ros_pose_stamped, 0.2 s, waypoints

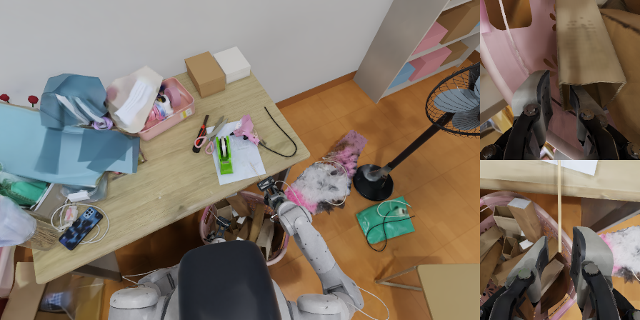R 474 -144 777, 70 33 -63, 51 -85 13, 20. L 337 112 445, 45 23 -87, -29 -88 -38, 16. Camera 48 -29 1874, 47 1 -89, 3 -100 0
right_pose: {position: {x: 0.4743, y: -0.1442, z: 0.7769}, orientation: {x: -0.861, y: -0.269, z: -0.427, w: 0.057}}
right_gripper: {position: 0.0203}
left_pose: {position: {x: 0.3375, y: 0.1124, z: 0.4449}, orientation: {x: -0.947, y: 0.188, z: -0.203, w: 0.162}}
left_gripper: {position: 0.0163}

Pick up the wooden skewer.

right_pose: {position: {x: 0.4777, y: -0.1424, z: 0.7738}, orientation: {x: -0.862, y: -0.269, z: -0.427, w: 0.058}}
right_gripper: {position: 0.0152}
left_pose: {position: {x: 0.3378, y: 0.1153, z: 0.4391}, orientation: {x: -0.949, y: 0.184, z: -0.200, w: 0.162}}
left_gripper: {position: 0.0149}
